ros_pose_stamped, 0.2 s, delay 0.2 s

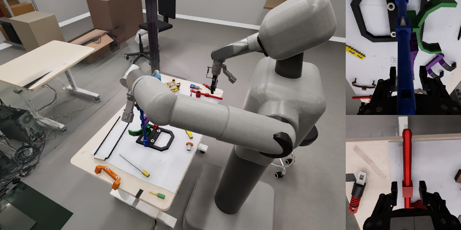R 310 -471 65, -3 1 -100, 1 100 1, 33. L 517 54 208, 2 -25 -97, 100 6 0, 35. Camera 95 614 844, 32 -65 -69, -90 -44 0
right_pose: {position: {x: 0.3100, y: -0.4709, z: 0.0647}, orientation: {x: -0.004, y: -1.000, z: -0.004, w: 0.013}}
right_gripper: {position: 0.0328}
left_pose: {position: {x: 0.5170, y: 0.0541, z: 0.2084}, orientation: {x: 0.680, y: 0.722, z: -0.087, w: 0.092}}
left_gripper: {position: 0.0348}

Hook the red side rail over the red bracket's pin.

right_pose: {position: {x: 0.3060, y: -0.4703, z: 0.0377}, orientation: {x: -0.004, y: -1.000, z: -0.002, w: 0.020}}
right_gripper: {position: 0.0339}
left_pose: {position: {x: 0.5170, y: 0.0538, z: 0.2085}, orientation: {x: 0.680, y: 0.722, z: -0.087, w: 0.093}}
left_gripper: {position: 0.0353}
